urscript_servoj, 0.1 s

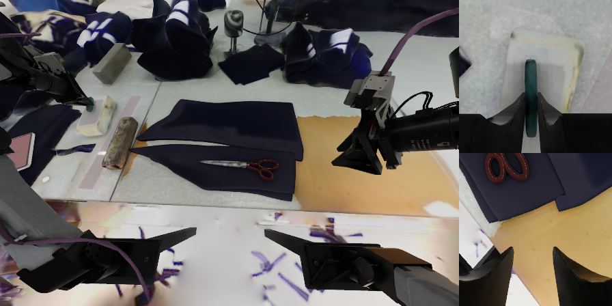R joints 1 69 64 -64 -27 -49, 240 -253 178, 31 47 -83, 82 -58 -2, 43. L joints 31 140 124 -36 7 8, 522 601 72, 59 21 -78, 35 -94 1, 12. Camera 104 1 451, 44 1 -90, 2 -100 -1
servoj([0.0124, 1.2118, 1.1162, -1.1083, -0.4797, -0.8540]) # right
rq_move(129) # right
servoj([0.5336, 2.4457, 2.1717, -0.6282, 0.1202, 0.1342]) # left
rq_move(219) # left

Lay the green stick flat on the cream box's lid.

rq_move(127) # right
servoj([0.5308, 2.4419, 2.1667, -0.6245, 0.1101, 0.1273]) # left
rq_move(255) # left
